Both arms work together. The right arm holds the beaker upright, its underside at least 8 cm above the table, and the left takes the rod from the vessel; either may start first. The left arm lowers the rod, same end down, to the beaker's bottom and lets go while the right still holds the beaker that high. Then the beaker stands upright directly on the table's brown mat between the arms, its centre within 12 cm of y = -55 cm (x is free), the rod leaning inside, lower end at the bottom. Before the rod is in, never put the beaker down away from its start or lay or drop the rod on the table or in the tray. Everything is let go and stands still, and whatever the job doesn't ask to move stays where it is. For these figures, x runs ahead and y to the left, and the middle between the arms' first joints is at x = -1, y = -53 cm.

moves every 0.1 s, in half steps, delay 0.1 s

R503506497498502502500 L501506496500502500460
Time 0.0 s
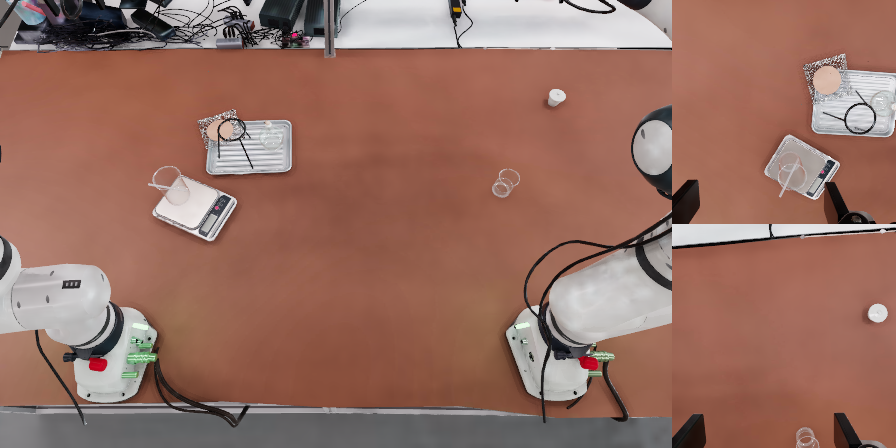C565 R609660461501599516600500495089e625611334 L370653441505600499599495511090e365610327

R504512493497506503500 L502512492500504500460
R510530482492514508500 L507528479500512500460
R517546471487522514500 L509542467502518500463
R523562458484530519500 L514556454504524501473
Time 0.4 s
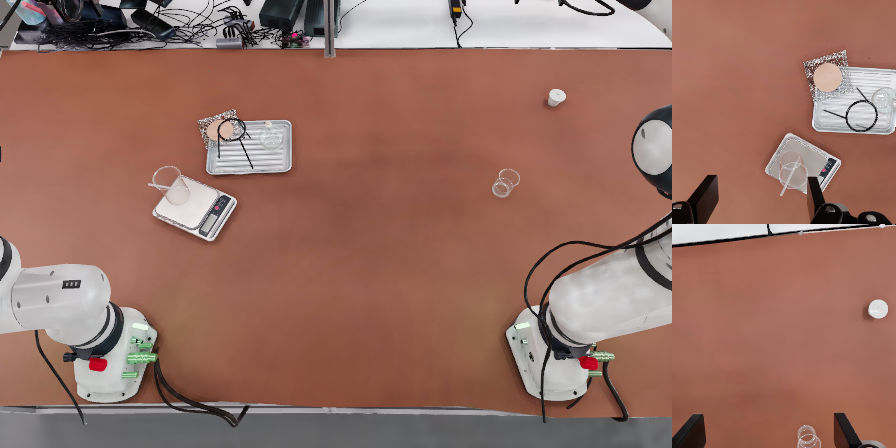C565 R610663460499599513600502490089e626611334 L370656440505600498600495508058e365609325

R528570449481534522500 L517566440504528501482
R527574442478538524500 L521570431504532501492
R526574438478538524500 L522574425504532501500
R524572436478540524500 L523576423506532501500
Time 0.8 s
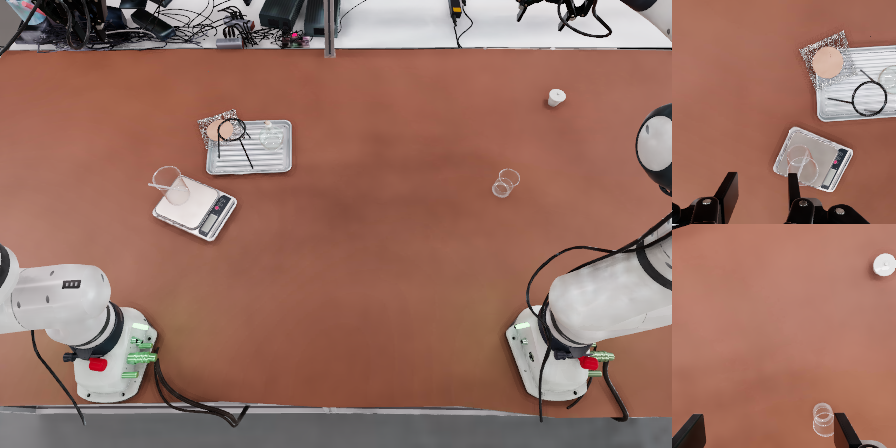C565 R614674456492600504597509476089e627611333 L372665435504600497600496496040e366608319

R522572435480540524500 L523576423506534499500
R522570435480540524500 L521576423506534499500
R522570437480540524500 L520576425506534499500
R522570437480542524500 L522576425506532499500
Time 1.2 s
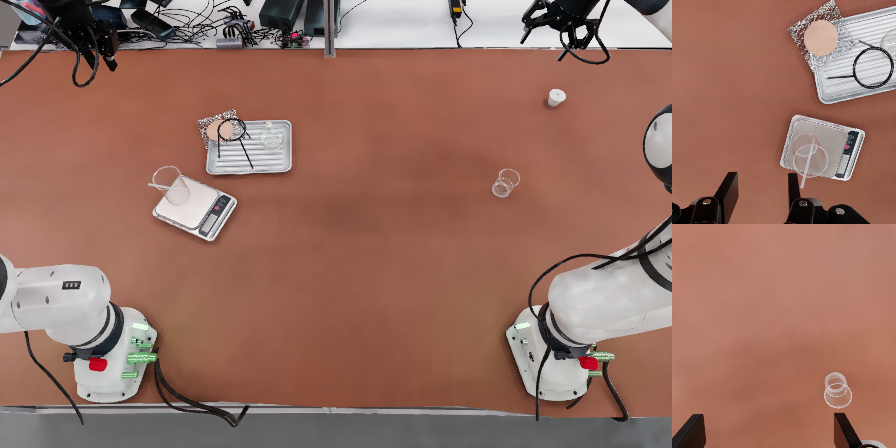C565 R618686448481598495589515457089e630610332 L374676426502600496598497480040e367606310

R521570439481542522500 L522576427506532499500
R521570439481542522500 L524574427506532499500
R521568441483542523500 L524574429507534497500
R519568441483542523500 L524572429507534497500
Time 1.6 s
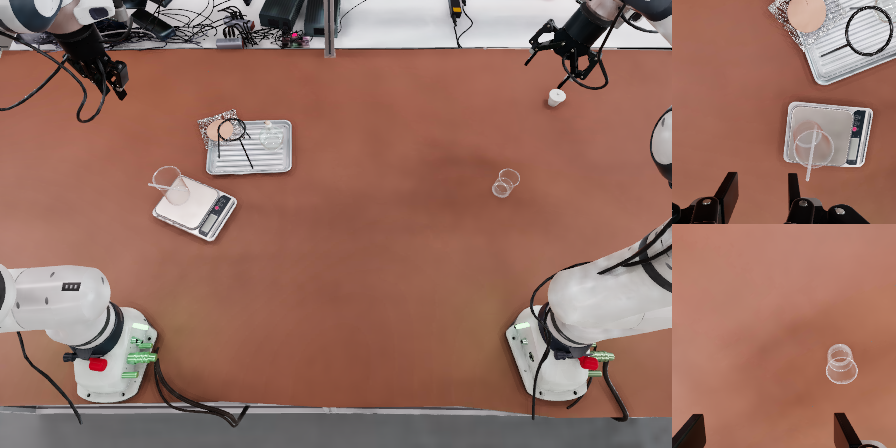C565 R623699439467594488575519437089e632610331 L377689416501600496593498463040e368606300

R519568441481542522500 L522572429507534497500
R519566443481542522500 L522572429507532497500
R520566445480542524500 L521570431507532497500
R520568447481542522500 L523570431506532499500
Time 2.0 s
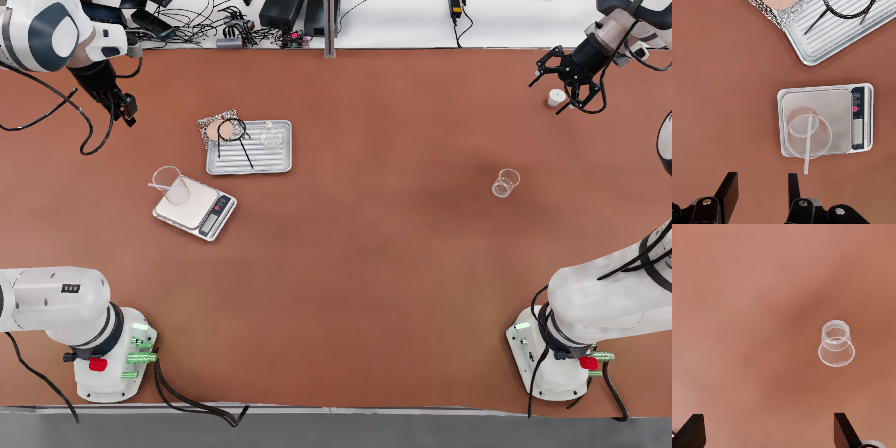C565 R627710431454588486559518422089e634610331 L379701407500600497586498449040e369606294

R521570449481542522500 L523570433506534499500
R520572453479542522500 L522564437507532497500
R520574455479542522500 L521558443507528497500
R521574458479542522500 L516542454507522497500
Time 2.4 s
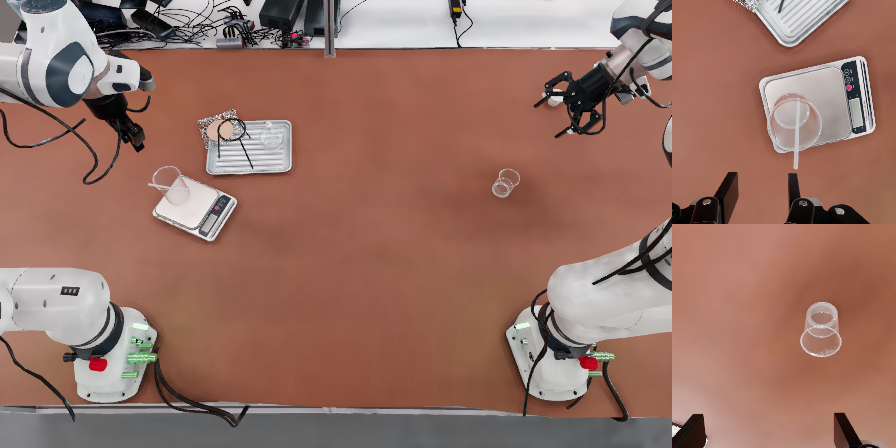C565 R631720424443581487544516411089e636610332 L381710400499600497578499438040e368607289

R523574458479542522500 L514528466507516497500
R515550470484532515500 L511512478507512497500
R514546474484530515500 L511502488505508497500
R511538480487528514500 L510496492505506497500
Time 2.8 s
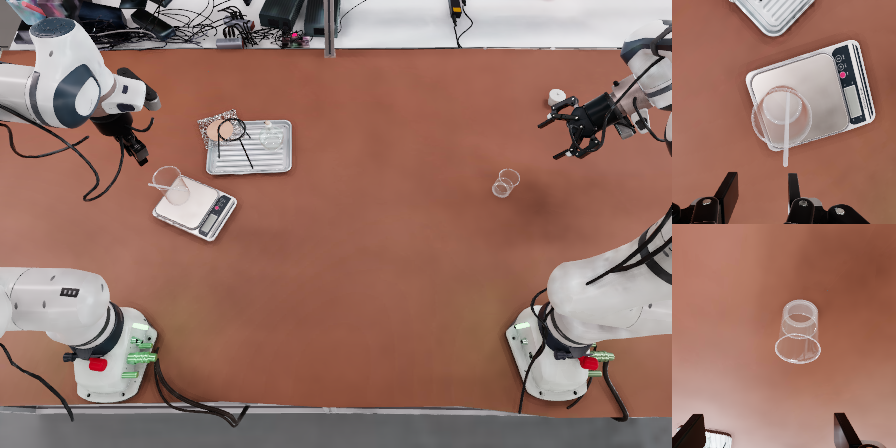C565 R635731418433574489526510404089e639612335 L382715395499600498574500433040e368607286

R511538480487526514500 L509496496505504497500
R509528486490520510500 L509496496505504497500
R509524488492518508500 L509496496505504497500
R506518491492516508500 L510496494
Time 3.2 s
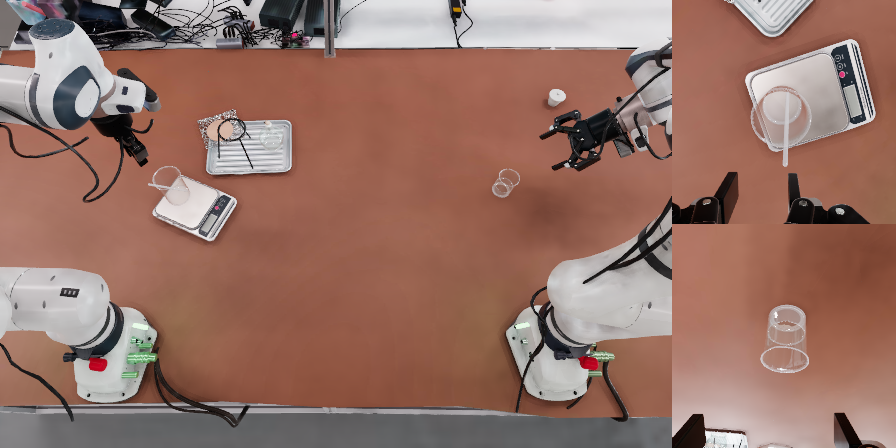C565 R636737414429569492516505401089e641613338 L382715395499600498573500432040e368607285

R504516491494516509500 L507498495
R504514493494516507500 L503498497
R504514493494514507500
R503510495495512505500
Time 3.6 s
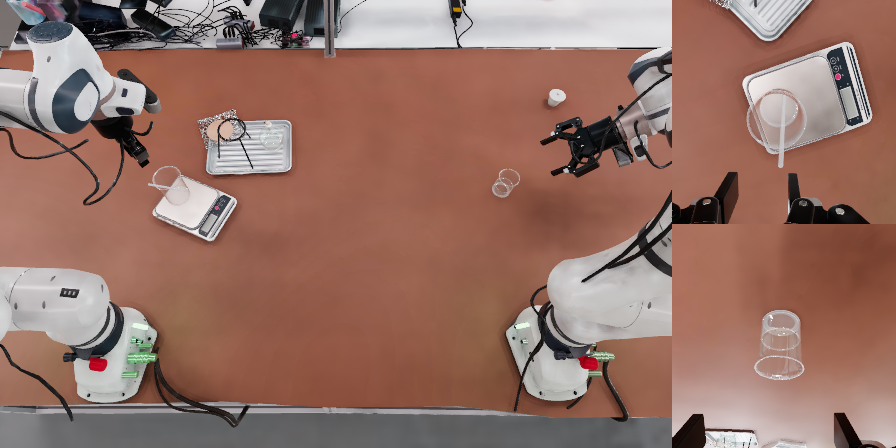C565 R637740412426567494510503401089e642614340 L383715394500600500572500431040e368608283

R505510495495512505500
R505510495497512505500
R505508495497510505500
R503504497497508505500
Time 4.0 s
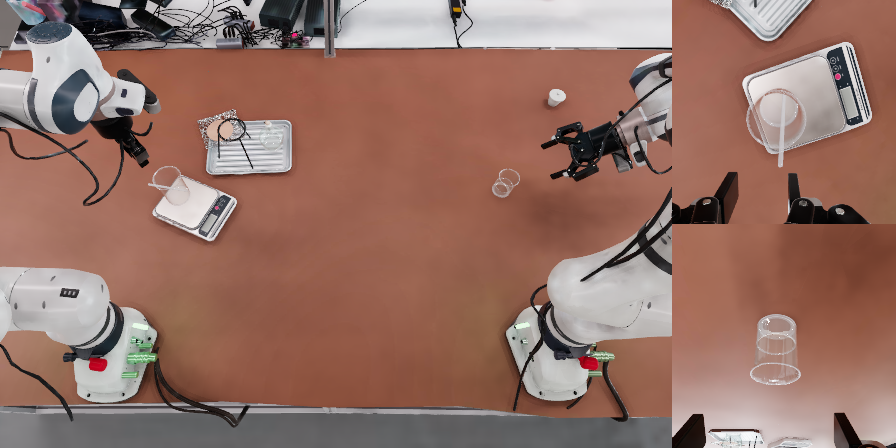C565 R638742411424565496506500400089e643615341 L383715394500600500572500431040e368608282

R500500500499506504500
R500496502499506504500
R497494503
R498494502
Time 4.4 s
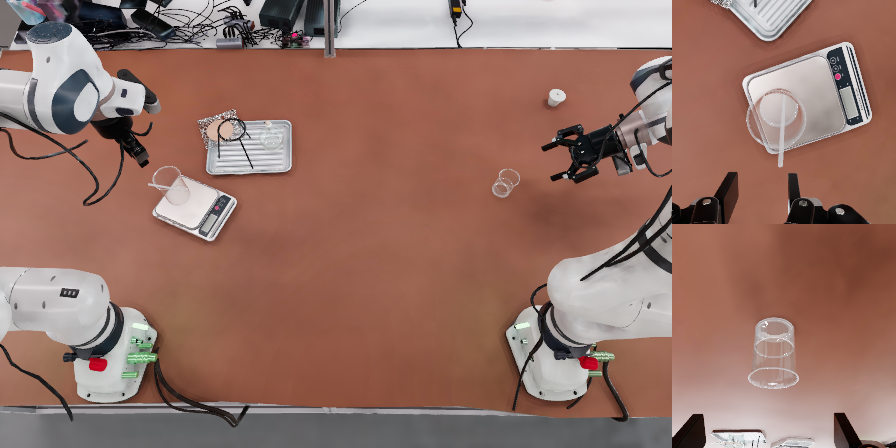C565 R638743411424565496505500400089e644615341 L383715394500600500572500431040e368608282

R498496500
R498496500
R498496498
R498496500
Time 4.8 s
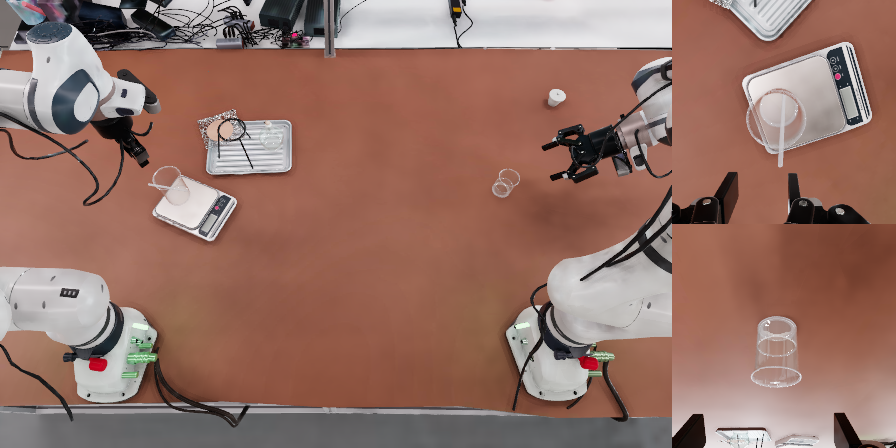C565 R638743411423564498503500400089e644615341 L383715394500600500572500431040e368608282

R498496500
R498496500
R500496500
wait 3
R496502501 L500504500
R490508500 L500512498
R473524500 L500532490500502500500
R459538499 L499550484500504500500
R445560500 L502568474500508500500
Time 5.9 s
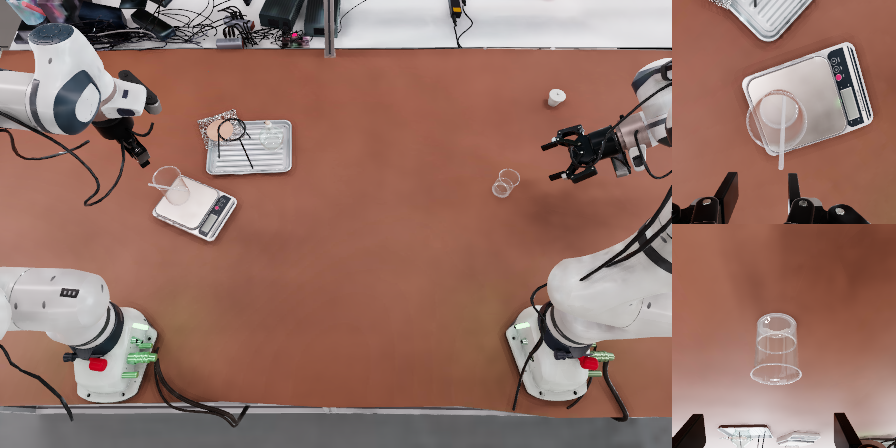C565 R637743411422563498502499400089e643616342 L383717395500600500572500431040e368608283

R440580501 L503580468500508500500
R443594500501496494500 L504578470500508500500
R451596500503496495500 L506568475500506500500
R467580499503496495500 L506550481
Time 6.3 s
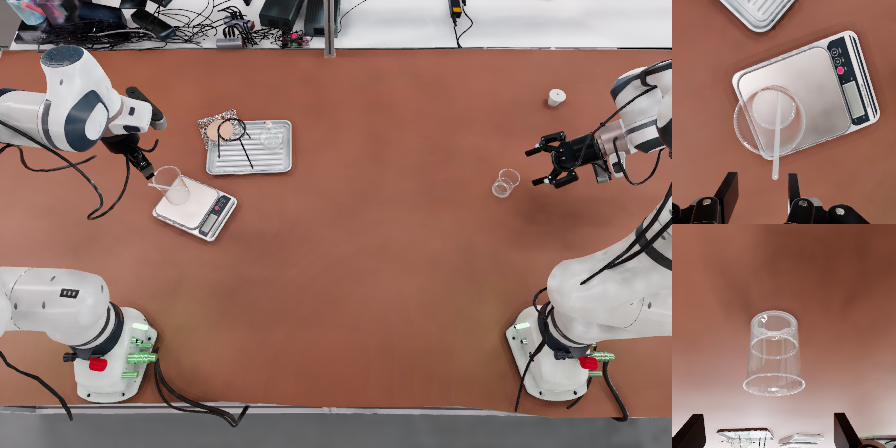C565 R628751411422562498501498400089e642617345 L383727392500600500570500429040e368607286

R478570499505496495500 L505542485
R484560501505496495500 L506536489
R485554503505496495500 L506532489
R487548503505496495500 L506528489
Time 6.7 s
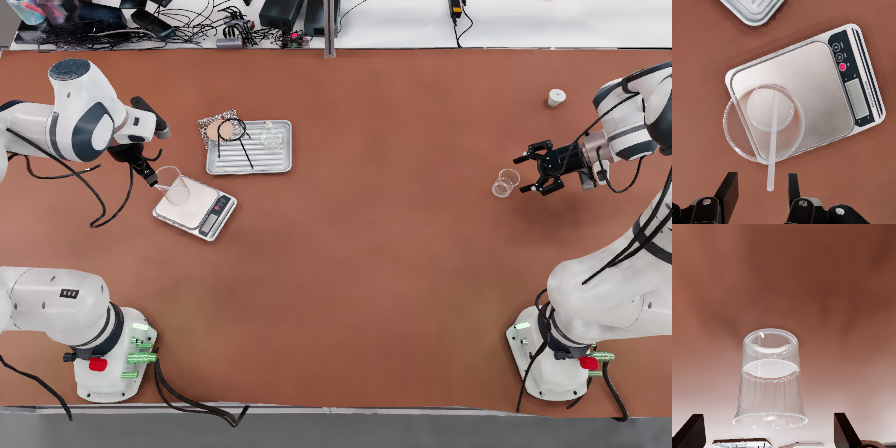C565 R624759410422562498501497400089e642620350 L383733391500600500570500429040e368607289

R487546503505496495500 L506526489
R489542504505496495500 L506524489
R489540502505496495500 L506524489
R491540502505496495500 L506524489
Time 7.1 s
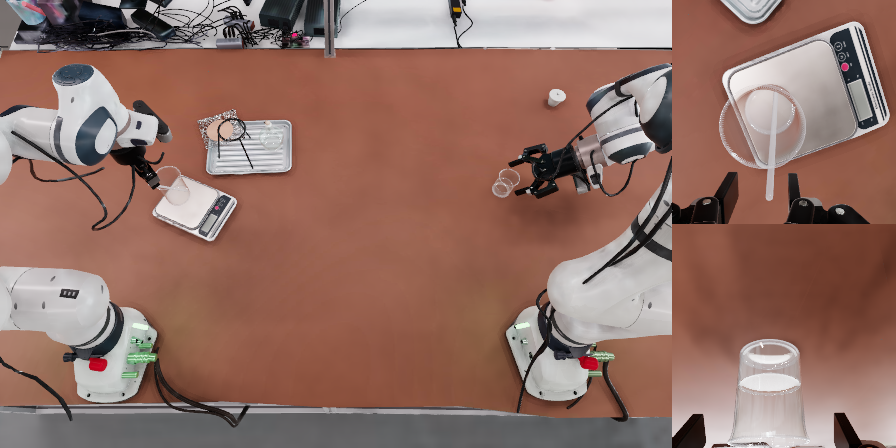C565 R622762410422562498501498400089e642622352 L383736391500600500570500429040e368606291

R493534503505494495500 L506520489
R493532503506494493500 L507518487
R493532505506496493500 L507516487
R495528505505496495500 L506514489
